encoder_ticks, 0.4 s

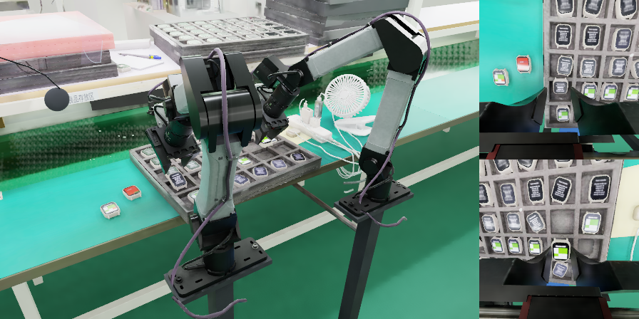R joints 25 84 51 -22 8 21, 317 -93 80, 57 12 -81, 7 -99 -10, 39. L joints -10 72 42 -21 -10 -13, 302 198 85, 63 6 -78, 11 -99 1, 51. Camera -495 484 584, 74 -45 -50, -52 -85 0
2337,3008,2634,1797,2136,2285,39,1932,2871,2522,1804,1932,1896,51

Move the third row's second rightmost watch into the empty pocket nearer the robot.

2340,3011,2629,1796,2132,2284,27,1932,2871,2523,1803,1932,1896,52
